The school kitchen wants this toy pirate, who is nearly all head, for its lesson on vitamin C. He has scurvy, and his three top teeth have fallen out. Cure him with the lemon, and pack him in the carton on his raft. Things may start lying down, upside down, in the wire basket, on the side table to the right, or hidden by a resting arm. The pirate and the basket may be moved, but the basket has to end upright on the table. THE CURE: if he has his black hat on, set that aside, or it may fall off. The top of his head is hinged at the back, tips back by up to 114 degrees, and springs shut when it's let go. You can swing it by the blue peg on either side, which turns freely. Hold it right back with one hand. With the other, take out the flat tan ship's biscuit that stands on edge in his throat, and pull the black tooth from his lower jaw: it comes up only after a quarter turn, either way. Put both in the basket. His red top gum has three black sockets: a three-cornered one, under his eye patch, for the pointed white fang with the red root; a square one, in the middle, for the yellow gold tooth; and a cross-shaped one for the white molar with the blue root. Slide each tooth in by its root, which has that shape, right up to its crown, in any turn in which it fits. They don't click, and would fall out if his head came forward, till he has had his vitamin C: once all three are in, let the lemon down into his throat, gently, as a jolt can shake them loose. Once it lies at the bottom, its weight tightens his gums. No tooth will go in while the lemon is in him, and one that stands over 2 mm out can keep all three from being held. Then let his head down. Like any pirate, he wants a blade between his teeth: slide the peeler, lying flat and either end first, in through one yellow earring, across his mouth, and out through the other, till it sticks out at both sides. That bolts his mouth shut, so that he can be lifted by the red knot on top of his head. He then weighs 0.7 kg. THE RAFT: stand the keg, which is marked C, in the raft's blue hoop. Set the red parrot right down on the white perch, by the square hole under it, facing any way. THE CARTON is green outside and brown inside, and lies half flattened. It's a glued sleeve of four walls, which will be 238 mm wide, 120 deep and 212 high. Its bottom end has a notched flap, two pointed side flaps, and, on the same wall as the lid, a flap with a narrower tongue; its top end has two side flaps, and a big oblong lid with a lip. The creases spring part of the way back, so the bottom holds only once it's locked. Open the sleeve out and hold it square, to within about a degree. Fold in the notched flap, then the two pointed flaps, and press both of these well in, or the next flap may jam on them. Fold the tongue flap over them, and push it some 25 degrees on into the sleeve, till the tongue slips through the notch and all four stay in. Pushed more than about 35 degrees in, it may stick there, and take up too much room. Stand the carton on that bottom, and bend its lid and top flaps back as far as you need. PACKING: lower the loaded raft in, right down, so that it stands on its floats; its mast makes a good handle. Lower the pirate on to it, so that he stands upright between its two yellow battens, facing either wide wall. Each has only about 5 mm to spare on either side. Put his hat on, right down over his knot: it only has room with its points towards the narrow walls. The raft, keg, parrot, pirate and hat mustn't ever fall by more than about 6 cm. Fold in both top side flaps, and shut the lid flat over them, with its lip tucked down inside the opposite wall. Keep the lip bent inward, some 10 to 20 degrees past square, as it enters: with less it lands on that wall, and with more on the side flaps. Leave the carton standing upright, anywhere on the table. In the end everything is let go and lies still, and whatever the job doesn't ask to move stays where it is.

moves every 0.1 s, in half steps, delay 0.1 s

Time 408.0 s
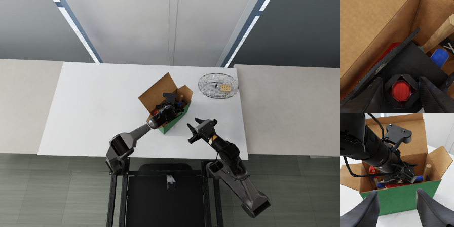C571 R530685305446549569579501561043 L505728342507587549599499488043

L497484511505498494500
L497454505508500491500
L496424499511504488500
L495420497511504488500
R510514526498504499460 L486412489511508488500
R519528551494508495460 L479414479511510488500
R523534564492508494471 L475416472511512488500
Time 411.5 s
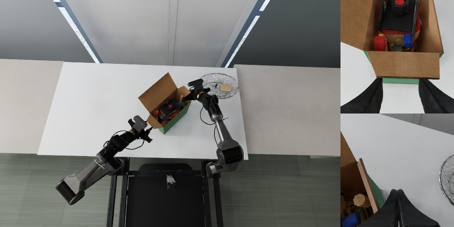C571 R534715363475574562592499538000 L475716310550569553573501431043

R448488457 L536442544
R448496451 L541448548505498496500
R454516451 L547464553505498496500
R458530456 L549474554505498494500
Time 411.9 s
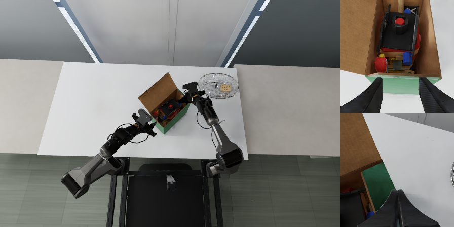C571 R526714356474574562592500539000 L482712317549570552573501431043

R467540466 L546490551505498494500
R476542476 L541496546507498494500
R482538482 L535498540508498493500
R487528485 L525490528508498491500
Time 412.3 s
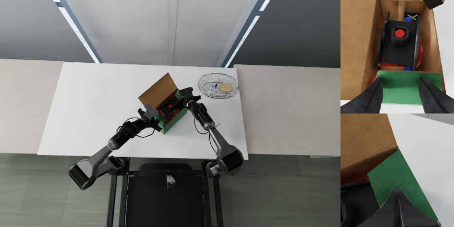C571 R522719352474573563593500538000 L488715323548571552573500432043

R492518488 L519492522508498491500
R497512490 L516492520508498491500
R500510492 L516496518507498494500
R502510493 L513500515505498494500
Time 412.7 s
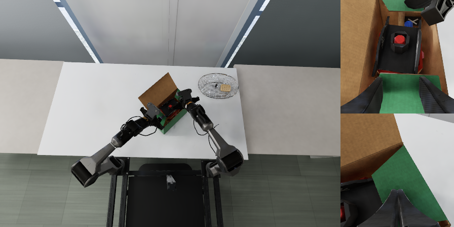C571 R521720352474573563593501538000 L490716326549570553573500432043

R502510493 L510502514505498496500
R503508495 L510504514505500496500
R501506498 L510506514505500496500
R501506498 L508502512
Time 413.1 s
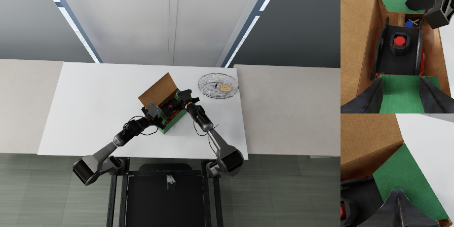C571 R521721351474573563593501538000 L491718327549569553573501432043

R501506498 L505496509
R501506498 L502492508
R501506498 L502492506
R501506498 L502492506
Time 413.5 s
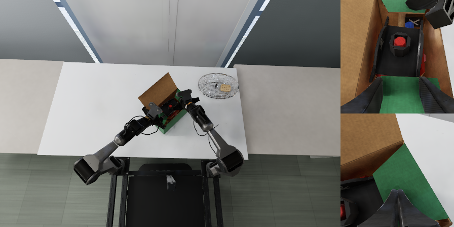C571 R521721351474573563593501538000 L492718327549569553573501432043

R501506498 L502492506
R501506498 L502492506
R501504498 L502492506
R501504498 L502494506
R501504498 L501494504
L499496502
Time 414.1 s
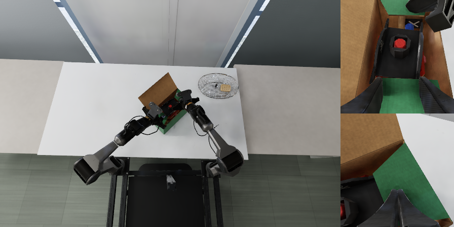C571 R520721351474573563592501538000 L492718328550568554573501432043

L499496502
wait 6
R503468495502498499500 L491468490
R505436488503496497500 L481440478
R506438471513488494540 L458426479498500492540
R505446459523480493540 L440424487496500487540
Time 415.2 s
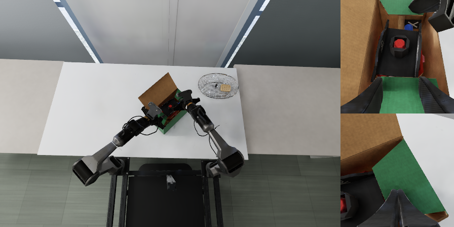C571 R522718348475575562592499539011 L489713326550568554573501432057

R503462460525478495540 L439440491496500487540
R501476468527478494522 L435462484495502485521
R498480473529478493509 L429478477494502481509
R496480474532476495500 L421490471494502479500
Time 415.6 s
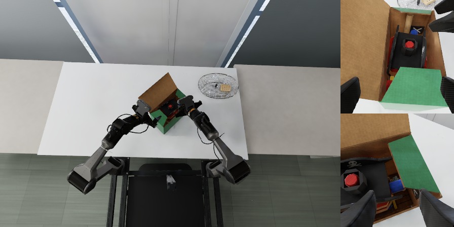C571 R523716340471570565587490549052 L477705325555564553574492433097

R495478485526482496500 L448496474494504485500
R494476487526482496500 L451504475494506485500
R492476486529482498500 L441514478493506483500
R492478481532480497500 L427522478492506479500
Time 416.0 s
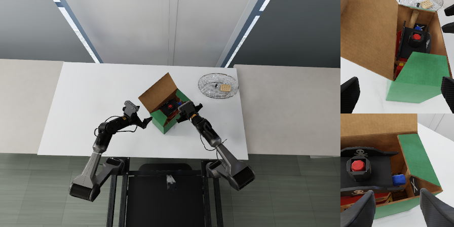C571 R524717336467564569581482556052 L466707323560561551574483434097

R492476488527484498500 L454512478495506483500
R490476488528484502500 L464514498497508482500
R489476484531484505500 L464522521495506483500
R488476481534482509500 L454532536494506481500
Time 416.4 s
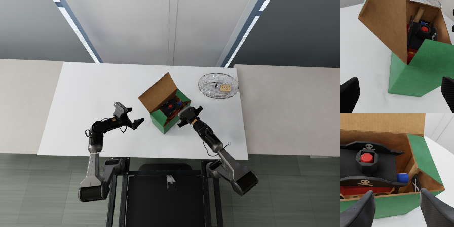C571 R524718332462557573576474560052 L456709324565557550572476434097

R488474487528488509500 L470524526494506485500
R486474487525490515500 L481524535494506485500
R485476484527490519500 L489520549495506485500
R482478480528488523500 L488522566495506485500
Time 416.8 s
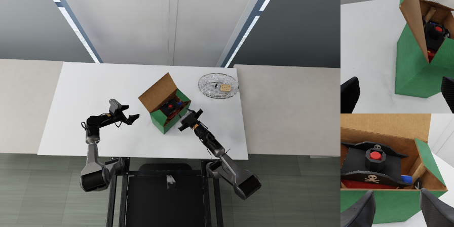C571 R523719328453546576572470562052 L450717333570554546569466436097

R483474486525490520500 L490510551499504488500
R485472490527490513500 L497506555501502489500
R484474488532488509500 L503506566501502489500
R486478487533486507500 L504506570502502491500
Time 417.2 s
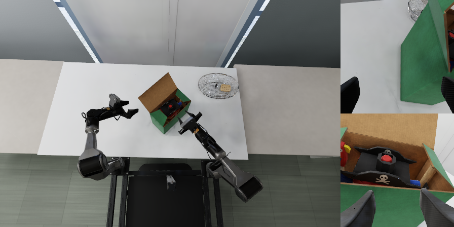C571 R521719325447537577570468564052 L448720342572552546567462436097

R483482484538482503500 L519500572502502493500
R480484481544478500500 L536494571502504493500
R476494474548474494500 L548470548500504494500
R475508472547474490500 L549450525498502494500
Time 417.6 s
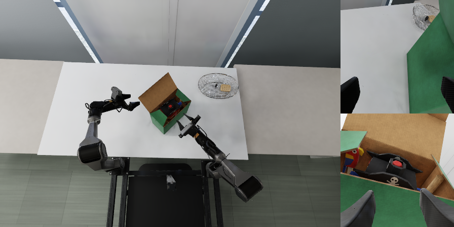C571 R518720320438523575562455564052 L451722353574550545566461436097

R477524465543472489500 L556440504491504497500
R480534460541472490500 L558442493483508499500
R485524469532478495500 L547454488484508501500
R489504484521488500500 L550464487484510501500
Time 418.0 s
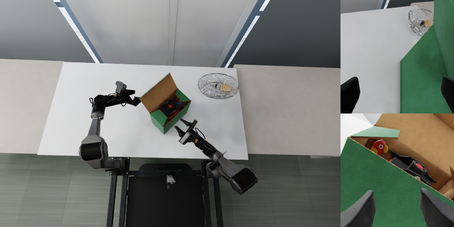C571 R515728313428515568547439564052 L459714355574553542566457438097

R494488500513496502500 L554472486484512501500
R498486507507500504500 L555476488484512501500
R498488507505500503500 L540484488487510500500
R498488507505500503500 L535488490489508499500
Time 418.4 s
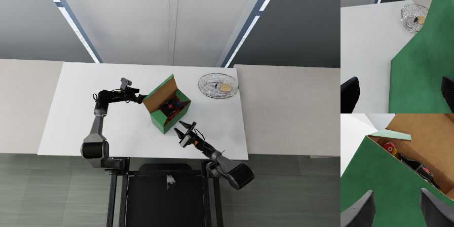C571 R515728312427513567546437563052 L466711355575556535564453439097

R500488508505502503500 L533490490491508498500
R500488508505502503500 L533490490491508498500
R500488508505502503500 L530492489491508498500
R498488507505500503500 L528492490491506498500
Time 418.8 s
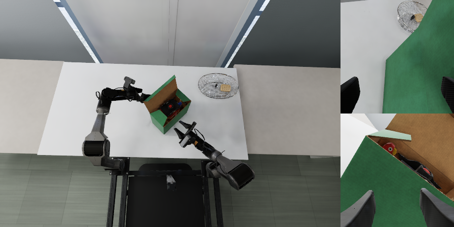C571 R515728312427513567546437563052 L470710355576557532563451439097

R498488507505500503500 L526492490493506498500
R498488507505500503500 L526490490494506500500
R500488508506502505500 L524490491494508500500
R500488508506502505500 L518492490496506499500
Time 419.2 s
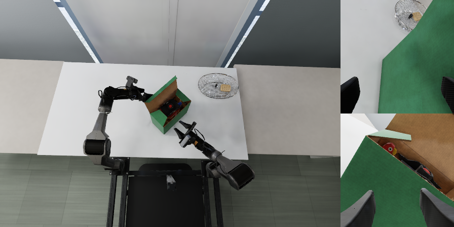C571 R515728312426512567546437562052 L473710355576558530562450440097

R500488508 L511494488496506499500
R500490506 L509494489
R500492508 L509494489
R500492506 L509494489
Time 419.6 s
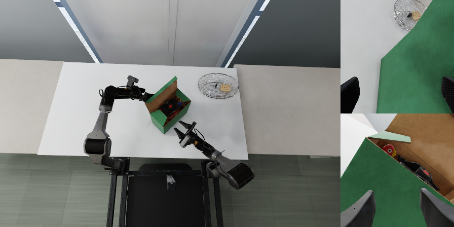C571 R515728312426512567546436562052 L473710355576558529562449440097

R500492506 L509494489
R500492508 L509494489
R500492508 L506494492
R500492506 L505496494
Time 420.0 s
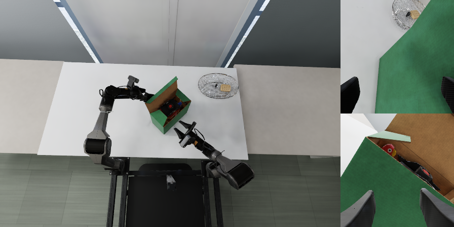C571 R515728312426512567546436562052 L474709354577558528561449439097

R500490506 L501498498
R500490506
R500490506
R502492506
R493492519 L517500480498502499500
R486494529504498505500 L535502464496504499500
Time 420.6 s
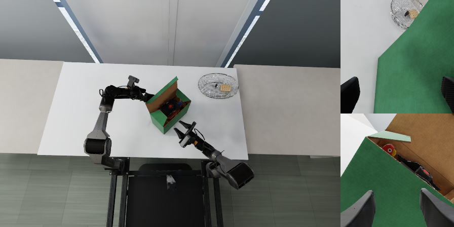C571 R515728313426512567546436562052 L475709354577558527560448439097

R478492538506498507500 L545506453494504500500
R475486543509498510500 L544504452494502500500
R473482537509498508500 L539510457496500499500
R477480534508498506500 L538514460495500497500
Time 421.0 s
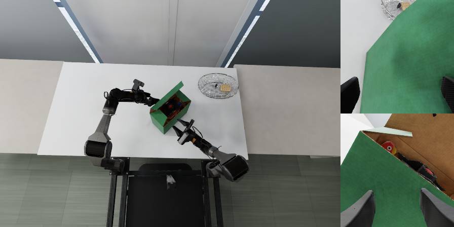C571 R511730317426511566546437563052 L482710346578559521558445440097

R484482524507500504500 L536522460
R490484515507500504500 L535526463495500497500
R493486511505500503500 L533530465
R495484510506500505500 L532536468497502497500
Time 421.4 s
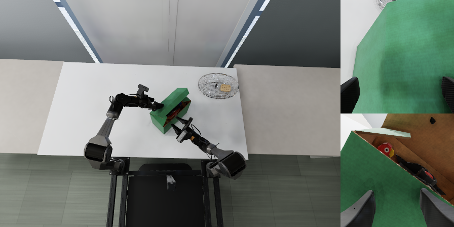C571 R510730319425511566546437562052 L488715340578559519558443442097

R504480499506500505500 L529542471497502497500
R516476489506500505500 L526546474
R514478490506500505500 L517536478
R510468493 L510524485
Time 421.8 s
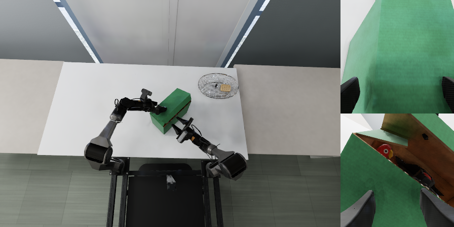C571 R511729318425510566546436562052 L492720337579558519557441443097

R507458496 L503514489
R506462498 L503512491
R503466503 L505512488
R500464508 L506512486
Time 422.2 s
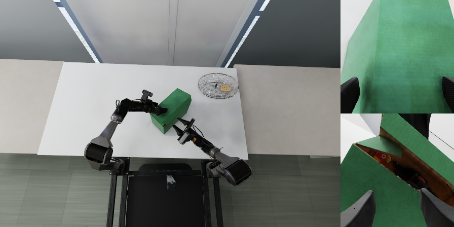C571 R512725316425510566546436562052 L492720337579558519557441443097

R499462511 L506512486
R499462511 L506512484
R498464509 L506510484
R498468509 L509510481
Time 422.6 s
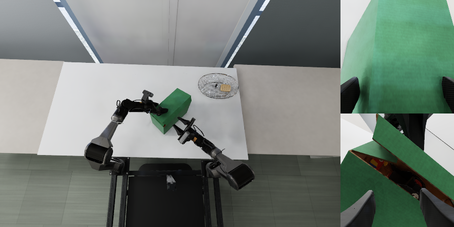C571 R512722316425510566546436562052 L493721337579558520557441443097

R498474509 L512510478
R498478509 L509510481
R498478509 L508510483
R498478507 L506510484
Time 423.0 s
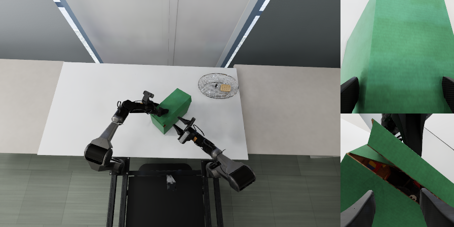C571 R512722317425510566546436562052 L493721336579558521558442443097

R498478509 L506510484496504501500
R498478509 L506510484496504501500
R498478509 L506510484496504501500
R498478509 L506510484496504501500
R498478509 L506510484496504501500
R498480509 L506508484
R498480507 L506508484
R498478507 L504508486
R498478507 L502510487
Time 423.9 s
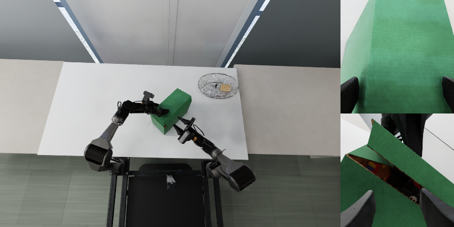C571 R512721317425510566546436562052 L494721336579558521558442443098

R498480507 L503510489
R498480507 L503510489
R498478507 L503508489
R498478507 L503508489
R498480507 L503510489
R498480507 L503508489
R498478507 L503508489
R498478507 L503508489
R498480507 L503508489
R495478510505500503500 L503508489
R491476511507500502500 L503508489
R487474514507500504500 L501508489
R486474515507498504500 L502508491
R484480517505500503500 L502504493
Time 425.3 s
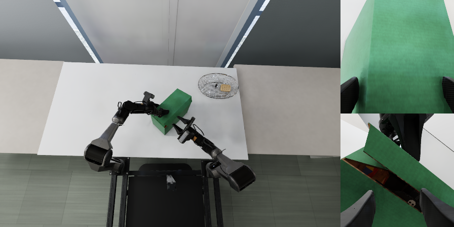C571 R512720317425509565546436562052 L494721335579558520558442443098

R483482522506500505500 L503504491
R480482525506500505500 L507502488
R478482525506500505500 L509502487
R478480525506500507500 L508500485
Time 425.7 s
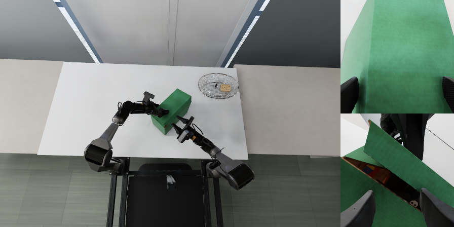C571 R510722318425511565545436562052 L494721335579558521558442443098

R478480525508500506500 L512500484
R480480525508500506500 L510500485
R480480525509500508500 L510500485498506499500
R482480524508500506500 L511500482498506499500
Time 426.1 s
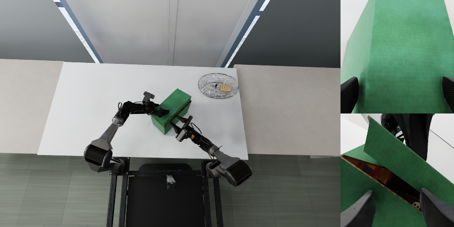C571 R508723320425510565545436562052 L494721336578559522559443443098

R485478521508502506500 L511500480495508497500
R487478520506502505500 L512500478495508497500
R489476520506502505500 L512500478495508497500
R489476520506502505500 L514500477495508497500
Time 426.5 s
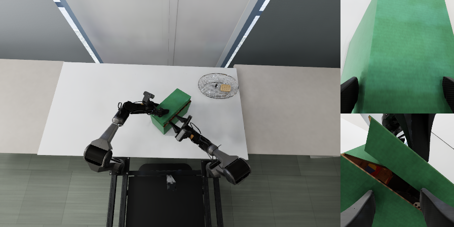C571 R508723320425510565545436562052 L494721336578559523560443443098

R489476520506502505500 L514498477495508497500
R489476520506502505500 L514500477495508497500
R489476520506502505500 L514500477493508498500
R491476519506502505500 L514500477493508498500
R491476519506502505500 L514498477495508497500
R489476520506502505500 L514498477495508497500
R489476520507502504500 L514498477495508497500
R491476519506502505500 L514500477495508497500
R489476520506500505500 L514504477502508506500
R489476520506500505500 L514508477510508512500
R491480519507502504500 L514510477516508518500
R491480517508500506500 L512514478519508522500
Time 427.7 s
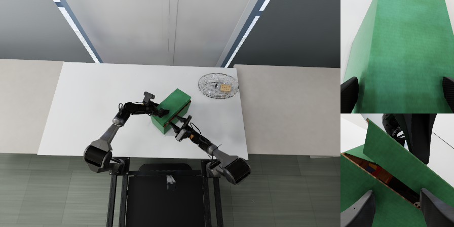C571 R508724320425511565545436562052 L494722336574562526563450441098

R491482517508500506500 L513514480519506523500
R491480517509502508500 L511516480519506523500
R490474515509500508500 L511518480519508523500
R491474517509500508500 L509522483520508525500
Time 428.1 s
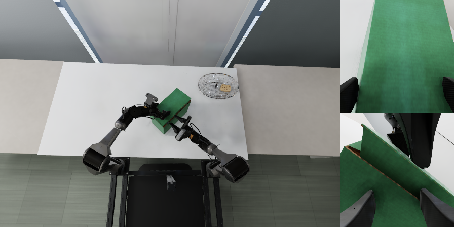C571 R508726320425512565544436563052 L495722336566566537569467436099

R490474515509500508500 L507522481512508519500
R490474515509500508500 L505522482504510513500
R490474515509500508500 L505524482497510509500
R490472515509500508500 L507526481496510507500
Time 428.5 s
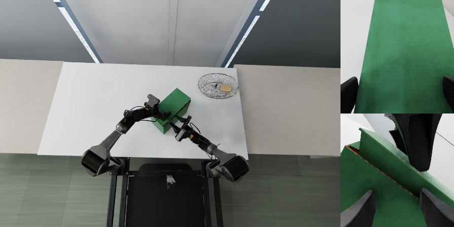C571 R508726320425511565544436563052 L495721336563567540571473435099

R492474515509500508500 L507524481496510507500
R492474515509502508500 L507524481496510507500
R492474515508500506500 L507524481496510507500
R492474515506500507500 L507524481496510507500
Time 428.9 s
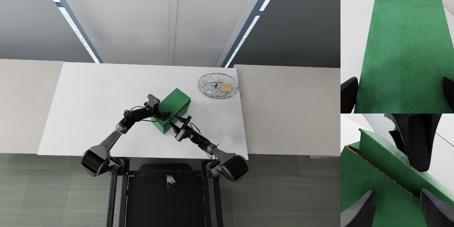C571 R508726320425511565545436562052 L495721336562567541571473435099

R492474515506500507500 L505526482495510506500
R489474514506500507500 L507524481495510506500
R490474515506500507500 L505524482496510507500
R490474515506500507500 L505524482494510508500
R492474515506500507500 L507524481493510506500
R499472504506500507500 L505528482500510513500
R509470495506500507500 L504532484506508519500
R521468486506500507500 L502536485511508524500
R529468477506500507500 L499536488511506524500
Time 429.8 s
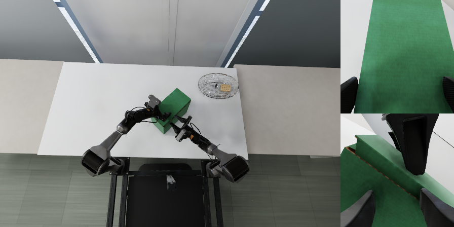C571 R509724319425509565545435561052 L495723335559569542570482431099

R537474468 L496530493511502522500
R538478466502502501500 L495528497510500520500
R535482471 L490530503510500518500
R531486476 L487532504506502515500
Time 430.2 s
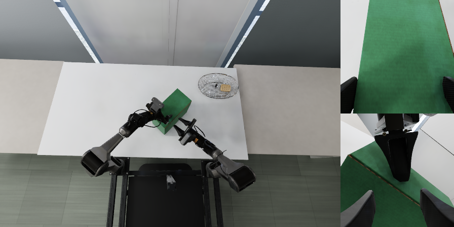C571 R515721314425508565546435560052 L497723333554569547572491431099

R525486480 L488534503502504514500
R520486484 L490534501500504513500
R517488487 L490534501500504513500
R516488489 L490534501499504511500
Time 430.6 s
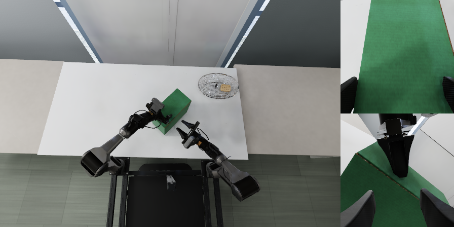C571 R518720310425508565546434560052 L497723334554569549572492431099

R514490492 L490536501497504511500
R514490492502500499500 L490536501497504511500
R514490492 L490534501497504511500
R509490495 L490534501497504511500
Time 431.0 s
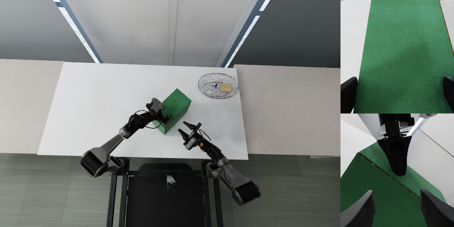C571 R520719308425508565545434560052 L496723334554569549572493431099

R506492498 L490536501497504511500
R505492503 L490536501497504511500
R503492503 L490534501497504511500
R503492503 L490536501497504511500
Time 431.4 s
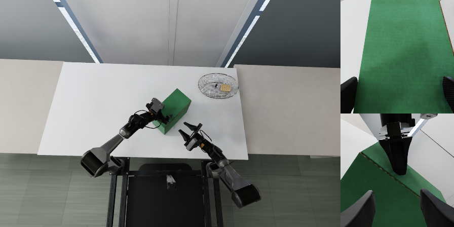C571 R521719308424508565544434560052 L496723334554569549572493431099

R503492503 L490536501497504511500
R503492503 L490534501497504511500
R503492503 L490536501497504511500
R503492503 L490536501497504511500
R501490504 L490534501497504511500
R501490504 L490536501497504511500
R501492502 L490534501497504511500
R501492502 L490536501497504511500
R501492502 L485514505497504511500
R501492504 L478492511497504511500
R501492504 L473474514497504511500
R501492504 L472454519498504509500
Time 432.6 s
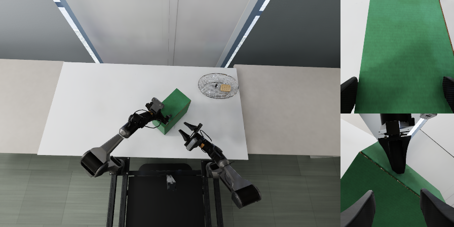C571 R521719308424508565545434560052 L495723333552572545571494430099

R501492504 L463436515
R501492504 L455418511508496498500
R501492504 L448418499511494495500
R501492504 L445424491512492492500
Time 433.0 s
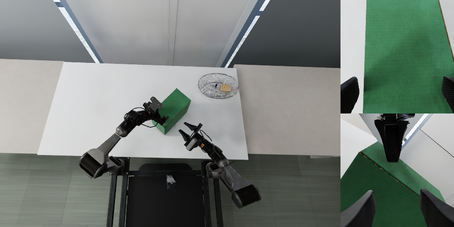C571 R521719308425508565545434560052 L490718329549577540568494427099

R501492502 L449438490512492492500
R501492502 L463456501513492494500
R501494502 L470464503511494495500
R501496502 L470464505510494493500
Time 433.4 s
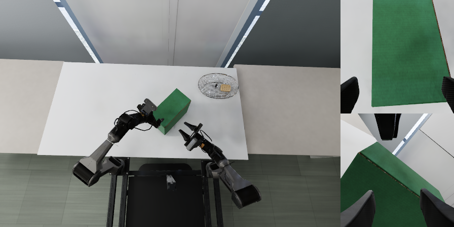C571 R521719308425508565545434560052 L484713324550576541568495427099

R499496502 L470462505510492493500
R499496502 L473462508510492493500
R499496502 L478464509510492493500
R499496502 L478466511510492493500
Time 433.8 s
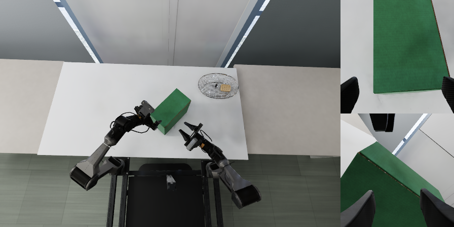C571 R521719308425508565545434560052 L481712321550577541568495427099

R499496502 L479466513510492493500
R499496502 L479466513510492493500
R499496502 L481466514510492493500
R499496502 L486468517510492493500
